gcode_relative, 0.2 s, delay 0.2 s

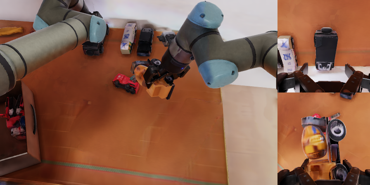R 444 -30 180, 1 35 -94, 38 -87 -32, 78. L 762 266 155, 39 -3 -92, 11 99 1, 86. Camera -7 -16 856, 52 7 -85, 4 -100 -5

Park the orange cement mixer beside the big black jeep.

T1 G91 G1 X-1.2 Y1.0 Z-2.8 A-0.4 B-0.4 C-0.2 S37.6
T2 G91 G1 X0.0 Y0.0 Z0.0 A0.0 B0.0 C0.0 S85.4
